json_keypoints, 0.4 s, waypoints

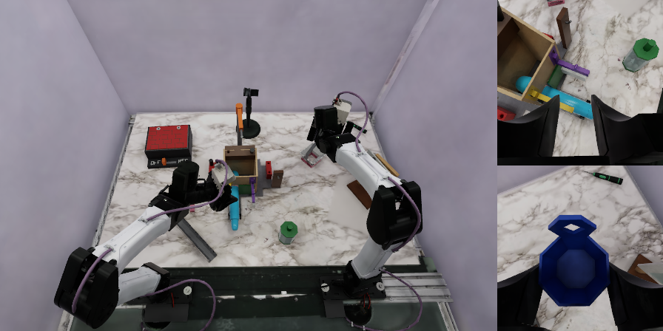R 475 -267 196, 76 -38 -52, -43 -90 3, 75. L 265 78 166, 40 -83 -39, -90 -43 0, 41. Camera -158 45 954, 56 -2 -83, -2 -100 2
{"right": {"points": [383.3, -221.2, 258.5, 495.2, -223.7, 194.3, 454.6, -309.7, 197.4]}, "left": {"points": [217.3, 177.2, 212.9, 237.3, 64.5, 165.6, 292.3, 90.9, 165.5]}}

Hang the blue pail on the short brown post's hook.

{"right": {"points": [239.4, -152.3, 237.1, 348.1, -149.5, 179.6, 335.4, -202.5, 178.8]}, "left": {"points": [217.3, 177.2, 212.9, 237.0, 64.3, 165.7, 292.8, 91.1, 165.6]}}
